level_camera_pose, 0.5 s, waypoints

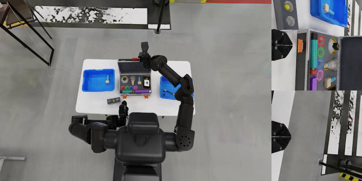R 47 1030 681, -11 69 72, 99 0 16, 0. L -112 1255 300, -1 57 82, 100 -1 2, 0. Camera 1330, 0 95 32, 100 0 0
R512758420489569572599500516000 L472814325499557582600499502000

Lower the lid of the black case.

L472816325499557582600499502000
